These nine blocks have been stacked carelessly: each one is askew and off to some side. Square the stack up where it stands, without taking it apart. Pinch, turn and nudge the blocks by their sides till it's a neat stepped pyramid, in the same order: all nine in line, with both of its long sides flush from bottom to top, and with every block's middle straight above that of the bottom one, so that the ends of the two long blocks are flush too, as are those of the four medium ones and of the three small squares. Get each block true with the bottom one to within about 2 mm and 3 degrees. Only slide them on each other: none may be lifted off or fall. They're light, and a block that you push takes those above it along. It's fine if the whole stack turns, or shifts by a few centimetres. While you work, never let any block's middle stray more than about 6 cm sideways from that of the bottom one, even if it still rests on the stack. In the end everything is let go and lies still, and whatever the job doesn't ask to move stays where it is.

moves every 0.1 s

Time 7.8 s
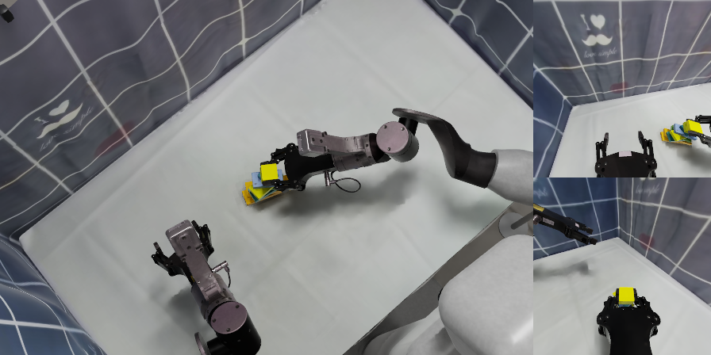C575 R496841344410543489488499599032e632816330 L457829313456557569586503552071e519822203

R501500502
R501500501500496500496
R501500501500491500490
R501501503500487499493
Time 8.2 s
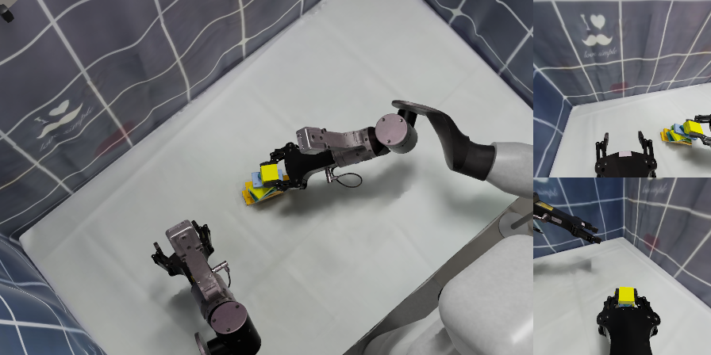C575 R497841343412543480478500598032e631815333 L457829313456557569586503552071e519822203

R500500503500484500500
R500500504501484500500
R500501504501484499500
R500500504501483499500
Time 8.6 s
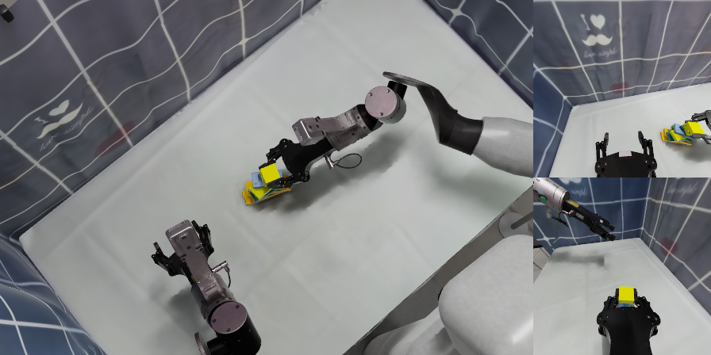C575 R497841342420543458454500589032e624809341 L457829313456557569586503552071e519822203

R499500504501483500500
R498499503500483500500
R498499503500483500500
R498499504501486500500
